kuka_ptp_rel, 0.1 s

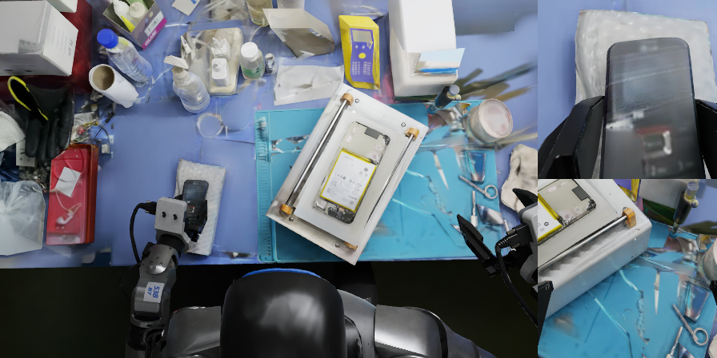R joints 34 -63 -98 -35 71 83 52, 160 -269 255, 71 32 -63, 39 -92 -3, 82. L joints 28 35 22 -49 -37 51 -5, 194 205 39, 74 -19 -65, -23 -97 1, 49. Camera 145 -12 847, 11 8 -99, -3 -100 -8

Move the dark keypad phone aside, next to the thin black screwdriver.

L: PTP_REL {A1 -2.50, A2 1.85, A3 2.03, A4 1.92, A5 -1.79, A6 1.60, A7 -0.82}
L: GRIP(36.8)
